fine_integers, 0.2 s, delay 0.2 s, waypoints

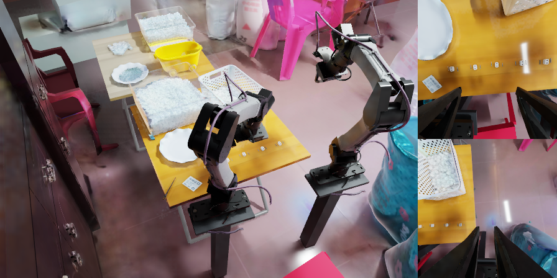R 274 -268 259, 48 2 -87, 3 -100 -1, 23. L 178 77 125, 30 1 -95, -1 -100 -1, 89. Camera -559 448 991, 66 -21 -72, -31 -95 -1
27446,-26789,25907,-30266,-421,-7831,2318,17795,7731,12534,-30928,147,-4737,8925

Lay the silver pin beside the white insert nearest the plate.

27449,-26740,25859,-30315,-422,-7812,2312,18281,7614,13322,-30921,-19,-5212,8949
